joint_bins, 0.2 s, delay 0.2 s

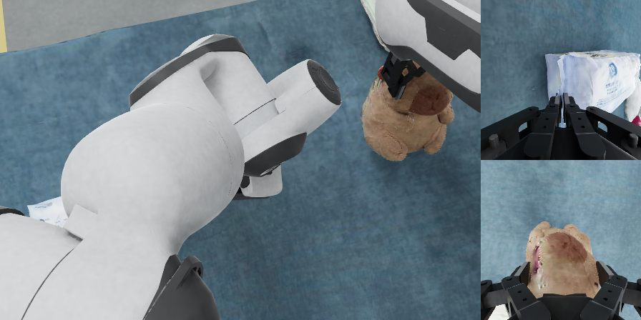R joints -21 -8 12 -135 2 121 117, 442 -327 238, -13 3 -99, -11 99 4, 79. L joints -29 27 -10 -119 36 111 69, 425 49 79, -3 65 -76, -5 75 65, 3. Camera 113 26 1003, 34 -8 -94, -24 -97 0

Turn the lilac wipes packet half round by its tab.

128 128 128 128 128 128 128 116 134 130 130 134 112 124 120 0
